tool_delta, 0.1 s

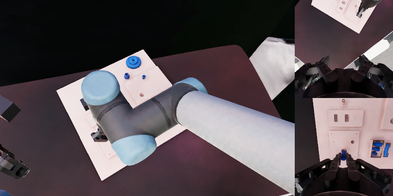R -96 679 241, -1 100 0, 84 1 53, 14. L -280 464 112, 0 100 -3, 87 -2 -49, 85. Camera 753, 0 88 48, 100 0 0

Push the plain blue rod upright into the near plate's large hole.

R501501506500499500486 L500500500
